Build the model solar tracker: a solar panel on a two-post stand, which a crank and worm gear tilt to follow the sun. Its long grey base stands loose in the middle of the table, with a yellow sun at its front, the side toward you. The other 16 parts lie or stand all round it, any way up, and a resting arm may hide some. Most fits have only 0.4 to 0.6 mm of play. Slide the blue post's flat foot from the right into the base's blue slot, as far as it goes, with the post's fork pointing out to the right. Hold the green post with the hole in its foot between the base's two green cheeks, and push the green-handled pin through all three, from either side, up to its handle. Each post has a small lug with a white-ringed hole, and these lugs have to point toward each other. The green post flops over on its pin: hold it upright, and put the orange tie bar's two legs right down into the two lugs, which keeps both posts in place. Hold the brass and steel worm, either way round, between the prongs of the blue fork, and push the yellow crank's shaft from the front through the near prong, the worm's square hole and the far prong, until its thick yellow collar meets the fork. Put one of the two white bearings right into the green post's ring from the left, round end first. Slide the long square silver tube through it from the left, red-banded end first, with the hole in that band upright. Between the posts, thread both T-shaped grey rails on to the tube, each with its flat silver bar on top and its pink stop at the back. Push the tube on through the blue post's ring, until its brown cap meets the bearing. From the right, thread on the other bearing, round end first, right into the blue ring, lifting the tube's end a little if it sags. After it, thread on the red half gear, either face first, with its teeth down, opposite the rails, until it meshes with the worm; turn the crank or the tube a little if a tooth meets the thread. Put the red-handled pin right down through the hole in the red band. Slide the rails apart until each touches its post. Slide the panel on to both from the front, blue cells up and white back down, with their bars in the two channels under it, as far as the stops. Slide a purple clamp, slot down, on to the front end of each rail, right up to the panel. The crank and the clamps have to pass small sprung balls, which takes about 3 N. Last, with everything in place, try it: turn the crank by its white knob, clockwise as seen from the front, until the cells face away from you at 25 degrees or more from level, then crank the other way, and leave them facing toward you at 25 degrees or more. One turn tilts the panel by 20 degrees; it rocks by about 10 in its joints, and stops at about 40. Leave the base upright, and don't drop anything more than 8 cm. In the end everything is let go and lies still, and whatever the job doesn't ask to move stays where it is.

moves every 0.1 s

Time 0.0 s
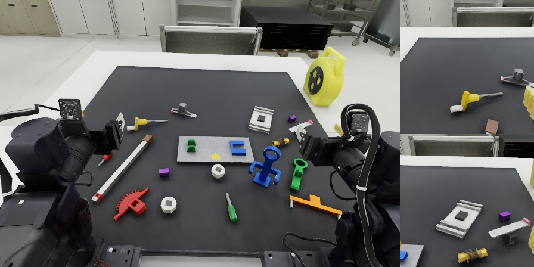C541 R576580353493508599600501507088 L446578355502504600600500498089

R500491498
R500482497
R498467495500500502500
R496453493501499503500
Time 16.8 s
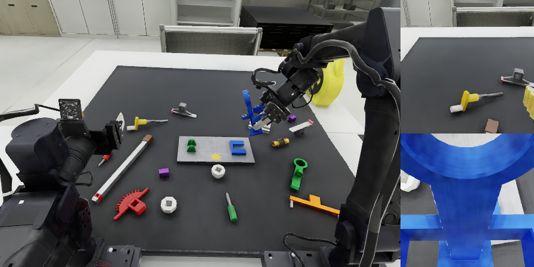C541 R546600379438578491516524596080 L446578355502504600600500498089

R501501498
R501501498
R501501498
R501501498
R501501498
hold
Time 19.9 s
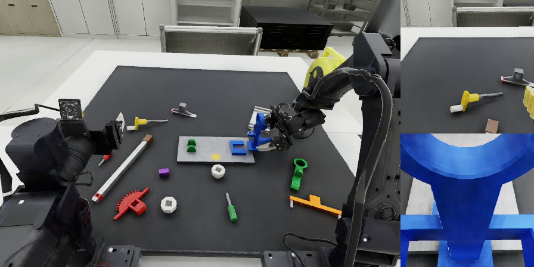C541 R550618379415552500500500600080 L446578355502504600600500498089

R497505497
R497502498
R498501500
hold
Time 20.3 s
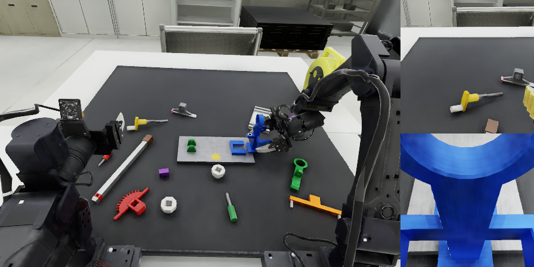C541 R550619379414551499500501600080 L446578355502504600600500498089

hold
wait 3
R499500501
R498501501
R497501501
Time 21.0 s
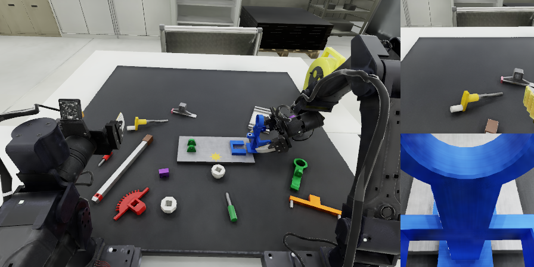C541 R550619379414551499500501600080 L446578355502504600600500498089

R495502500500500501490
R495501499
R496501497
R496501497
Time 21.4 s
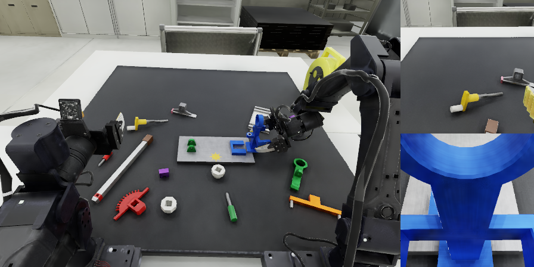C541 R550619380414551500499499600080 L446578355502504600600500498089

R496501497
R497501497
R497501498
R498501499
R499500499
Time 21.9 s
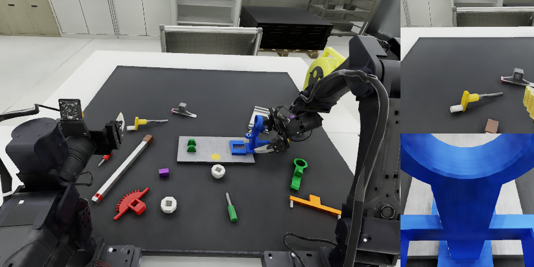C541 R549620379414550499499500600080 L446578355502504600600500498089

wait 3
R500500500
R499501500500500501490
R497500500
R495500500
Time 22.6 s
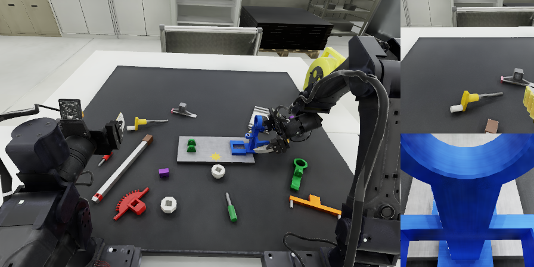C541 R548620379413550499500501600080 L446578355502504600600500498089

R494500500
R494500500
R496499500
hold
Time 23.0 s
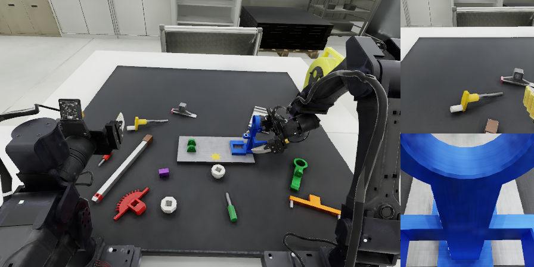C541 R547620379413549499500501600080 L446578355502504600600500498089

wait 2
R497499500
R494499500
R492500500
R490500500
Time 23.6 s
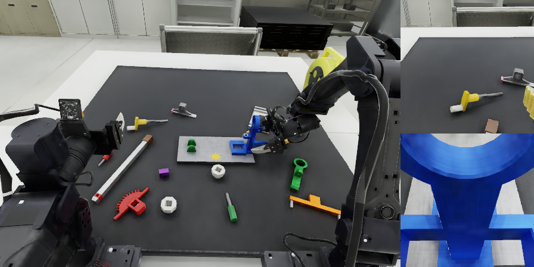C541 R547620379413549500501502600080 L446578355502504600600500498089

R500500500500500500490
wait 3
R498499500
R496499500502498500490
R493499500
R491499500
R490499499
R487499499
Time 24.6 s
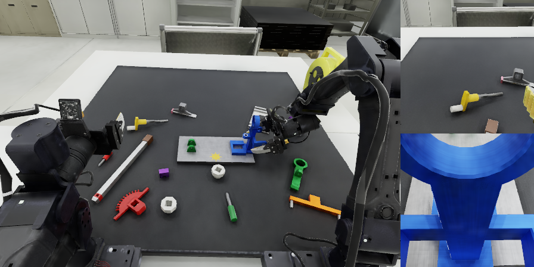C541 R547620379413549501502501600080 L446578355502504600600500498089

R484499499
R485499499
R487499499
R489499499
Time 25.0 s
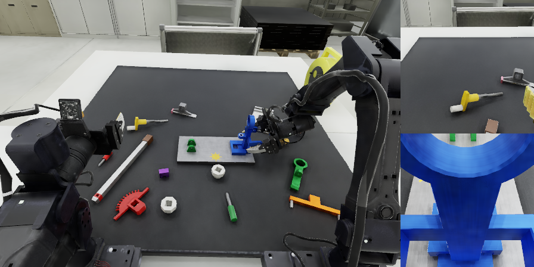C541 R543620379412547500501501600080 L446578355502504600600500498089

R492499499
R491499499
R491500499
R493500499
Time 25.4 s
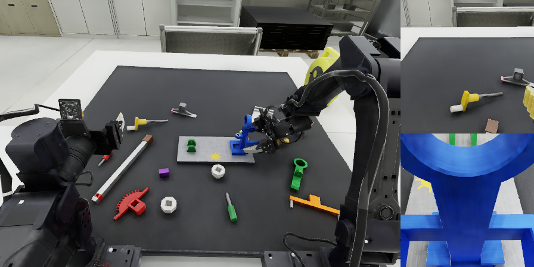C541 R540620379411546500500501600080 L446578355502504600600500498089

R492500500
R492500499
R493500499501499497490
R495500500501499497490
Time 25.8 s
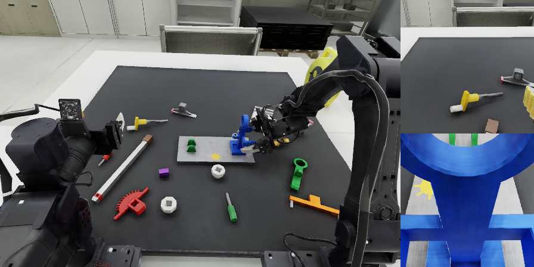C541 R538620379411546500500501600080 L446578355502504600600500498089

R498500500501499497490
R498500500501499497490
R498500500501499497490
R498500500501499497490
R499500500501499497490
hold
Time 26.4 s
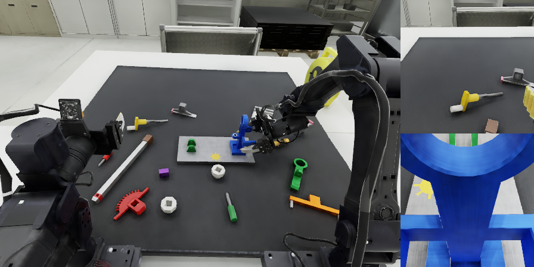C541 R538620379412547499500501600080 L446578355502504600600500498089

hold
hold
hold
hold
hold
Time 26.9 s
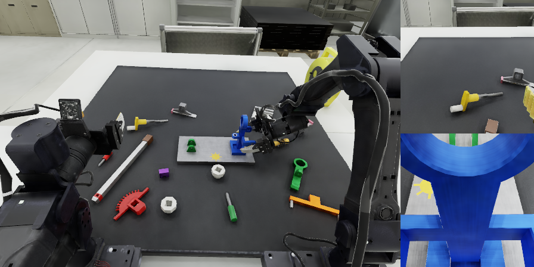C541 R538620379412548499500501600080 L446578355502504600600500498089

R499500500501500500514
R500500501501500501509
R500500500500500501508
R504500501
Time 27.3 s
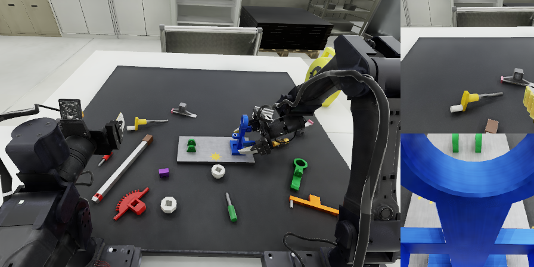C541 R536620378412548498498501600087 L446578355502504600600500498089

R514496503
R521492503
R520491506503501501500
R521492507504501501500
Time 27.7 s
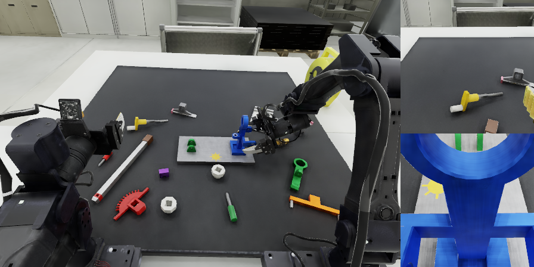C541 R539619378412547497499504600088 L446578355502504600600500498089

R518492507504501501500
R517492507504501501500
R517493507504501501500
R518491508504501501500
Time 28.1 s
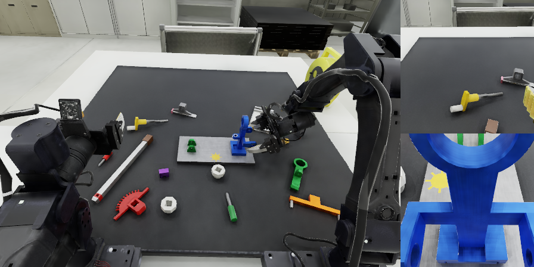C541 R543617377412548497499504600088 L446578355502504600600500498089

R517492508504501501500
R514493508505501501500
R513494508504501501500
R511495508504501501500
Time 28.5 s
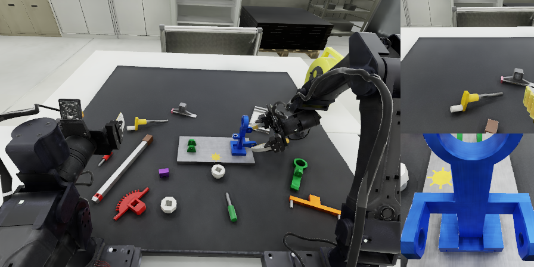C541 R545615377412547498499503600088 L446578355502504600600500498089

R509496508504501501500
R507497507503501501500
R507497507
R507497507
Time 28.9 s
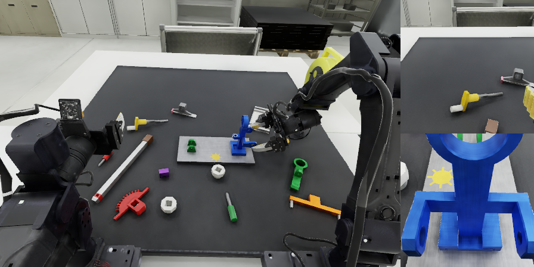C541 R546615377412547498498502600088 L446578355502504600600500498089

R507497508
R506498506
R503500503
hold
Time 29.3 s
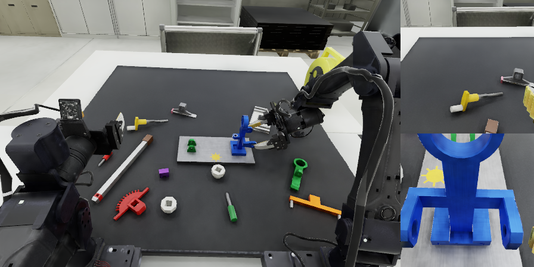C541 R547614379412547500500499600088 L446578355502504600600500498089

hold
R500502500
hold
hold
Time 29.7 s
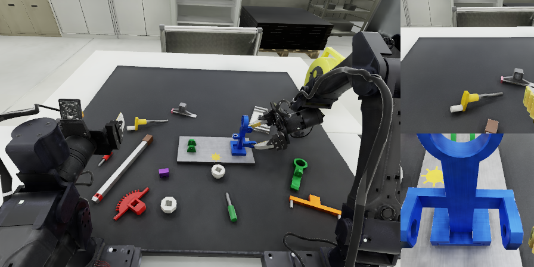C541 R547614379411546500500500600088 L446578355502504600600500498089

hold
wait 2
R502494500498501498500
R505488500496502497500
R506487499494503496500
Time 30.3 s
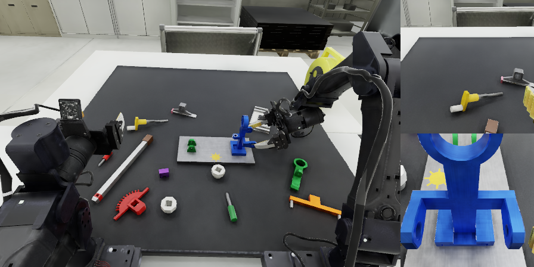C541 R548613379411546498500504600088 L446578355502504600600500498089

R507488500493504494500
R507489499493504493500
R507488499493504492500
R508488498493505492490
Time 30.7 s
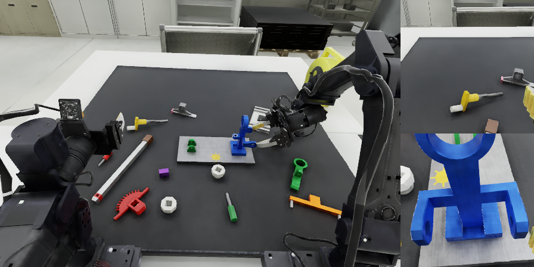C541 R549612377413549496504515599086 L446578355502504600600500498089

R508488498492505491490
R508489497490506490491
R508491495488507489495
R509491495487508488488
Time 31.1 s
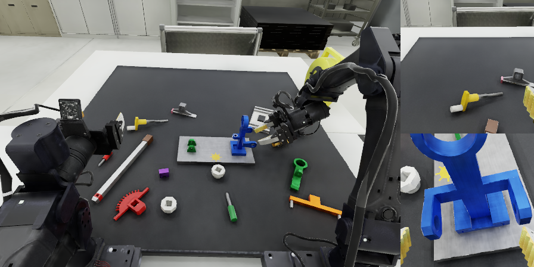C541 R551611376416554495511527596072 L446578355502504600600500498089

R510492493485510487490
R511493492484511486484
R512494491483512486488
R512496489482513485489
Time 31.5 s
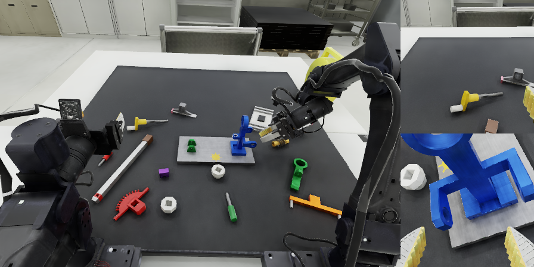C541 R553611374421561493524541588052 L446578355502504600600500498089

R513497488481514485494
R513498486481514484500
R513500485481514484500
R513501484481515484500
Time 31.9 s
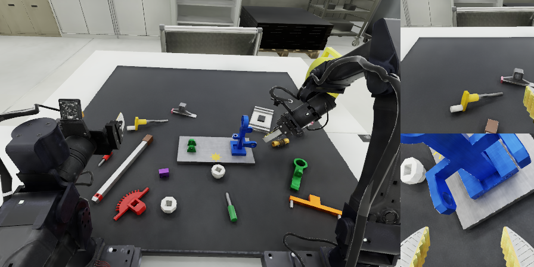C541 R556611372428569490540552575048 L446578355502504600600500498089

R512501483481515484500
R513501482482516484500
R513501482483516483500
R513501482483517483500
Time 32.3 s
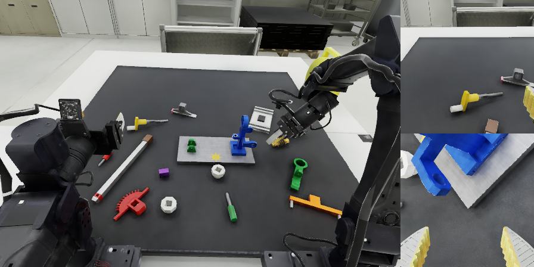C541 R560612369436576487557558558048 L446578355502504600600500498089

R514502482483517483500
R514502482483518483500
R514502482484518482500
R514502482485518482500
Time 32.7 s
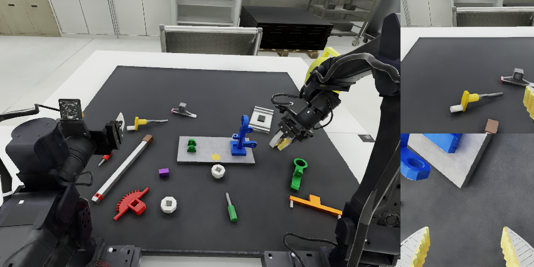C541 R563613366445582484574557537048 L446578355502504600600500498089

R515501482486518482500
R515502482486519482500
R515502482487519481500
R516502482488519481500
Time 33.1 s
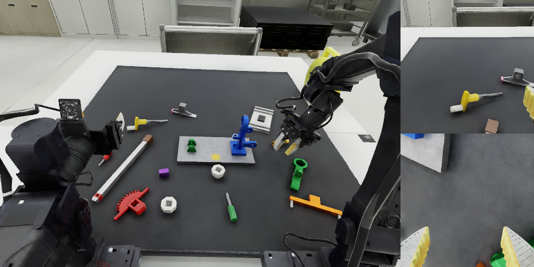C541 R567614362453587482586549514048 L446578355502504600600500498089

R517502482488519481500
R516502483489520481500
R516502483490520481500
R517502483491520480500
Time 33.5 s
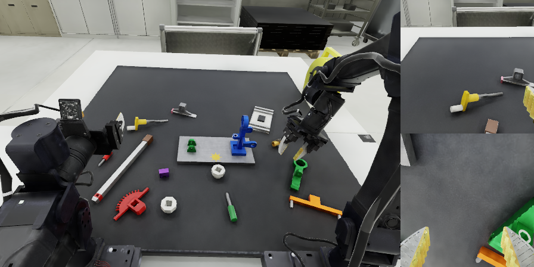C541 R571615359463590479593536491048 L446578355502504600600500498089

R517502484492520480500
R517504485492520479500
R517504485493520479500
R516505486495519480500
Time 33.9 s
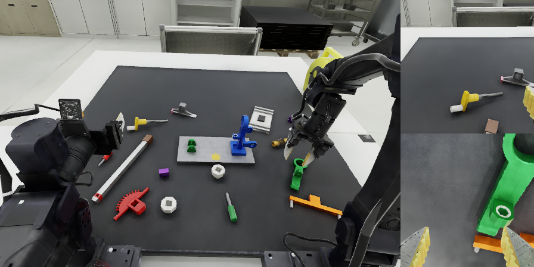C541 R575617355473593476593519469048 L446578355502504600600500498089

R514504488497516482500
R511503489498513484500
R509504491499510487500
R507505491499507488500
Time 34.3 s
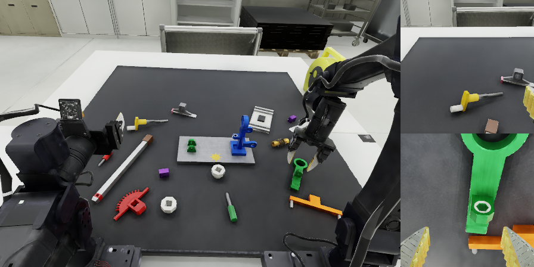C541 R577619352479595475589508456048 L446578355502504600600500498089

R506505492500505489500
R505505492500504490500
R504503493501503492500
R504500495501501493500
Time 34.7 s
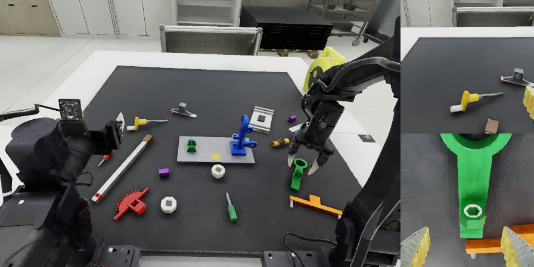C541 R578621351482595474587503451048 L446578355502504600600500498089

R503499496502500494500
R503498497502499494500
R503498497502499494500
R503498497502498495500
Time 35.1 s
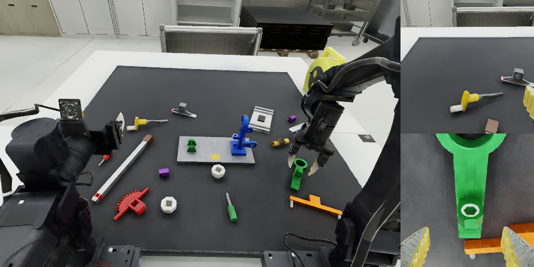C541 R578621351484595475587502450048 L446578355502504600600500498089

R502498498502499496500
R502499498501499497500
hold
hold
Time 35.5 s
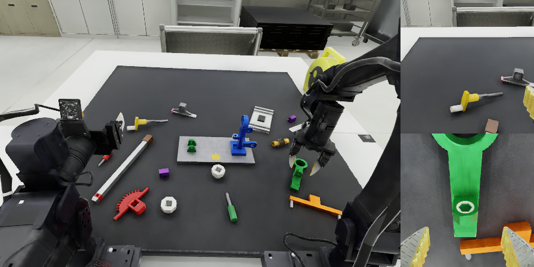C541 R579620350487596476587500451048 L446578355502504600600500498089

hold
hold
hold
R498508499
R498514498
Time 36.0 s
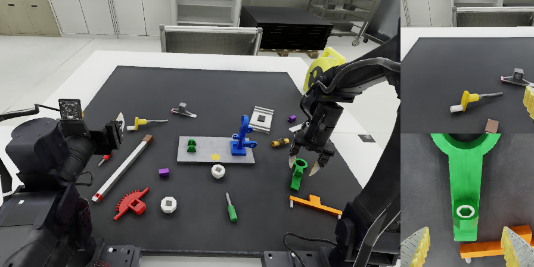C541 R579621351487597477587500452048 L446578355502504600600500498089

R497515496
R497515495
R497515494
R497515493497500501500
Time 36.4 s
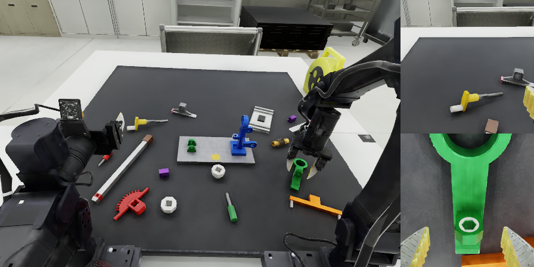C541 R579625350488597479588501452048 L446578355502504600600500498089

R498514493496500501500
R498514493496500501500
R498515493496500501500
R497515493496500501500
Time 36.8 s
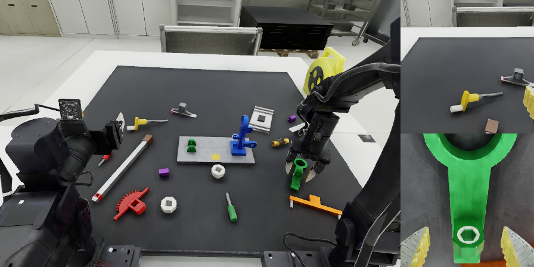C541 R578627350488597479588501452048 L446578355502504600600500498089

R497513494496501501500
R498510494496501501500
R499507495496501501500
R499507495496500501500
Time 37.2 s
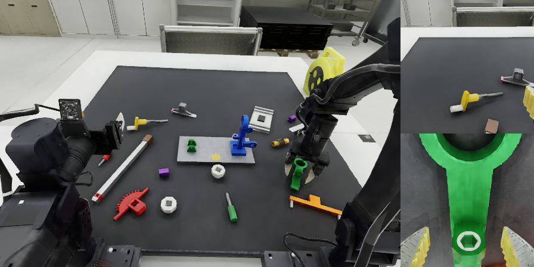C541 R578628349488597479588500452048 L446578355502504600600500498089

R499507496496500501500
R499507496496500501500
R499505497
hold
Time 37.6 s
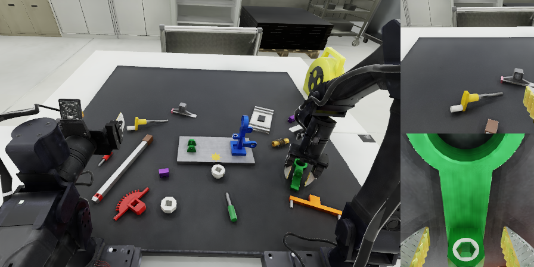C541 R578630348488596476588499452048 L446578355502504600600500498089

hold
R500500501500500500460
R500499501500500500460
R500499502501500500474
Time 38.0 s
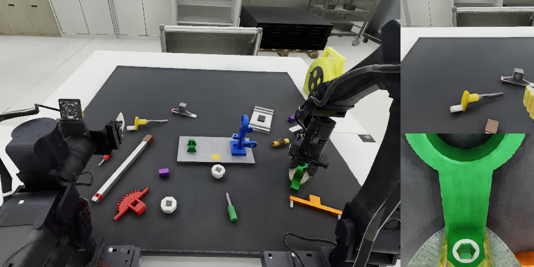C541 R578630348488596476588499452021 L446578355502504600600500498089

R500499502501500500479
R500499501501500500479
R500499501500500500479
R500493501
R500488501
R500477502
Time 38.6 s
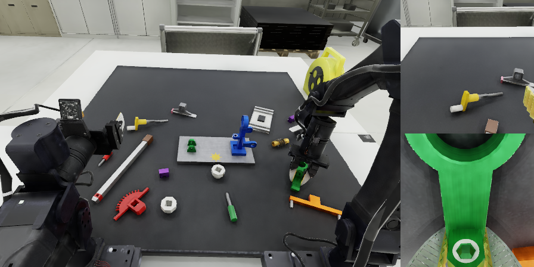C541 R578629346487595473588498452022 L446578355502504600600500498089

R500467505
R501471510506500500490
R501481512507500500490
R500489508504500500490
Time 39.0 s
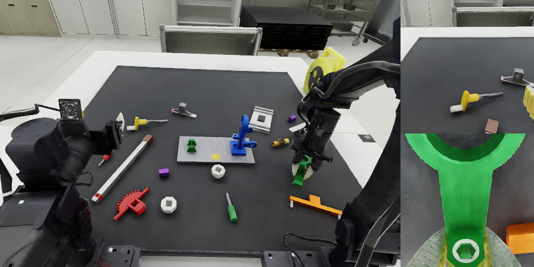C541 R578624347488596474588498452022 L446578355502504600600500498089

R500492505503500500490
R500492506503500500490
R500492506503500500490
R500492505503500500490
R500494504
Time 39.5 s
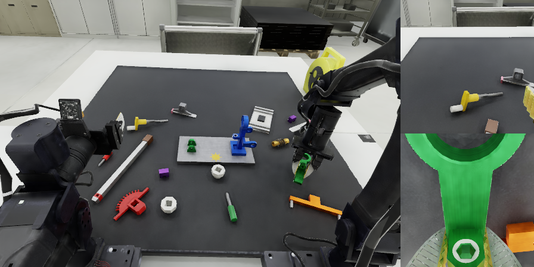C541 R578622348488596475588499452022 L446578355502504600600500498089

R500497502
hold
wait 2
R495490503502498503490 L501491501
R490480506504497505490 L501482503
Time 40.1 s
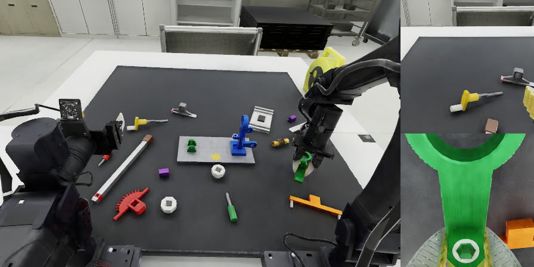C541 R578620348487596476588500452022 L446577355502505600600500498089

R481476512510494510490 L502468506499501501500
R474478516514492514490 L503458508
R472484513513491516490 L507455514498503503487
R473489511512490515490 L510457518497505504487
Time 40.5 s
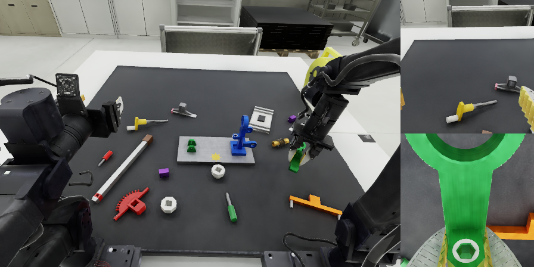C541 R572613352477597487589515458022 L448566358505509599600500495079

R474492511512491514490 L511459520496506505493
R472493509513489515490 L518467523493509507489
R470493506513489516490 L524473526490513509490
R476497500508490513490 L520483520492511508500
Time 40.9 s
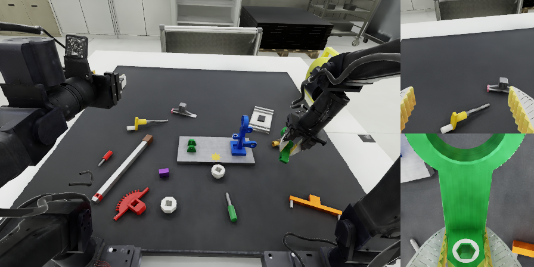C541 R565608357466594500590532470022 L452557367513520597599505486066

R474497499509490513490 L523490516493513509488
R472496502512489514490 L527493514491515510488
R468493502514487516490 L532496514490518511481
R466492501514486517490 L532500513490520511486
